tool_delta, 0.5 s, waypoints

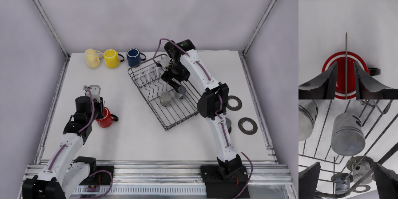R 135 820 565, -3 100 7, 60 -3 80, 76. L -263 826 447, 9 53 84, 99 0 -11, 22. Camera 954, -3 86 51, 100 3 0

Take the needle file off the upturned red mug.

R500500500500500500501 L515500500500507501499
